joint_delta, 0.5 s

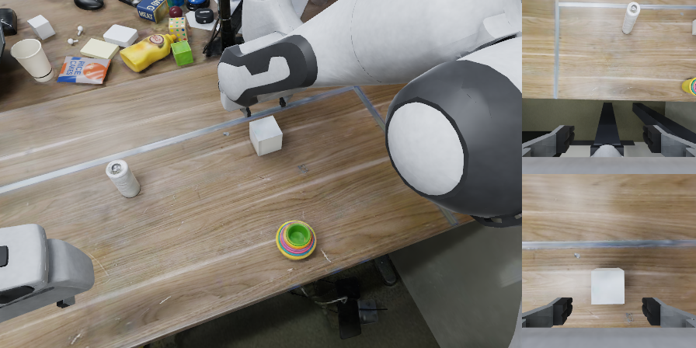R joints -1 35 6 -98 -6 133 53, 672 -200 139, 0 -1 -100, 0 -100 1, 78. L joints 0 -38 1 -159 0 120 45, 325 251 299, -3 -1 -100, 1 -100 1, 78. Camera 152 7 752, 49 -18 -85, -35 -94 0

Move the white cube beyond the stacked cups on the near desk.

R494494506494503499496501
